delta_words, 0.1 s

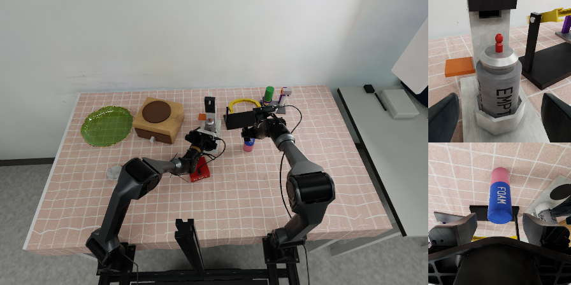R 169 798 577, -11 86 49, -97 0 -22, 71. L -29 877 639, 34 26 90, 94 0 -35, 71. Camera 950, 0 83 55, 100 0 0

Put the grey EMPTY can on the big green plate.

R open 1 L right 3 down 3 away 10 tipaway 0 open 1
